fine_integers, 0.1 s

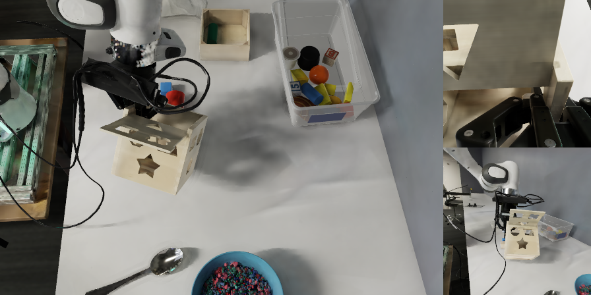R 382 -185 138, -17 -27 -95, -91 42 4, 11. Camera 530 -640 884, 3 46 -89, 100 -7 0
38177,-18542,13841,15394,-23872,2038,1146

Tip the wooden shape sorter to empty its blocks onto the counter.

39919,-20449,14725,15916,-26222,739,19
